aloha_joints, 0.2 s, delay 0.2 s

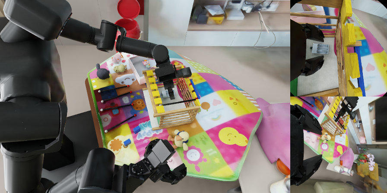R joints 24 -16 -32 -153 -8 72 39, 370 -340 239, 78 21 -60, 27 -96 1, 82. L joints -58 3 -53 -45 80 61 48, 556 53 39, 29 6 -95, -21 -97 -13, 61. Camera 189 -481 915, 19 53 -83, 94 -34 0
[-1.020, 0.050, -0.931, -0.783, 1.396, 1.066, 0.831, 0.74, 0.413, -0.278, -0.566, -2.671, -0.135, 1.259, 0.684, 1.00]

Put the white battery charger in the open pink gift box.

[-1.022, 0.042, -0.940, -0.767, 1.383, 1.057, 0.810, 0.75, 0.413, -0.278, -0.566, -2.671, -0.135, 1.259, 0.684, 1.00]
